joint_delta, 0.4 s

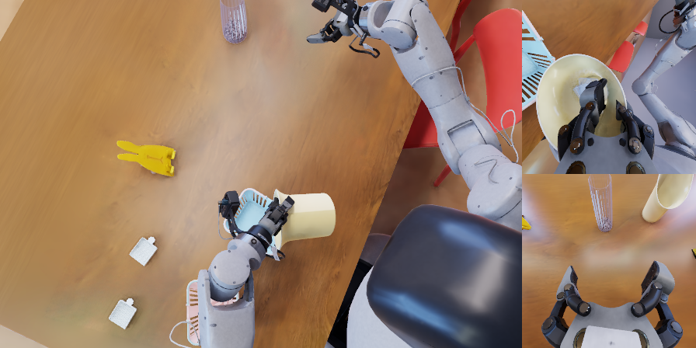R joints -66 -57 111 -85 -54 -29 61, 539 -484 223, 78 13 -61, 17 -99 0, 121. L joints 49 -57 -37 -105 -25 29 -47, 330 -60 230, -4 -86 -51, 1 -51 86, 8. Camera 288 103 1368, 11 -16 -98, -81 -59 0

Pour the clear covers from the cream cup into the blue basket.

L507491489527474508503492
